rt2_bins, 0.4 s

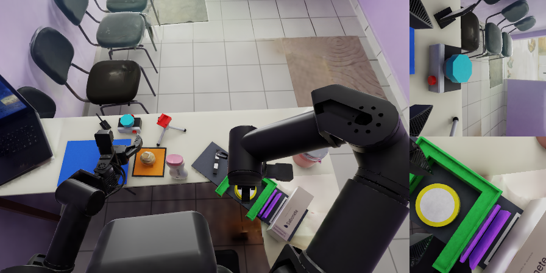R 307 -226 60, 2 -13 -99, -99 12 -3, 83. L 536 227 51, 86 -1 -50, -1 -100 -1, 103. Camera 81 -72 919, 45 -2 -89, -4 -100 0

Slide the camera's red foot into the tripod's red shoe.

0 128 128 128 128 128 128 50 143 128 120 128 128 128 0
